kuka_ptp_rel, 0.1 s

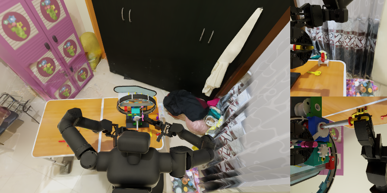R joints -34 -58 74 -96 49 -19 -33, 403 -50 262, 41 91 0, 0 0 100, 13. L joints 84 135 32 -114 -33 -2 24, 294 12 212, 6 -89 -45, -4 45 -89, 10. Camera -142 -42 1521, 52 -1 -85, 2 -100 2

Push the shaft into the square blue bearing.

R: GRIP(0.0)
L: PTP_REL {A1 -0.02, A2 0.29, A3 0.14, A4 0.61, A5 0.33, A6 -0.51, A7 0.22}
L: GRIP(0.0)
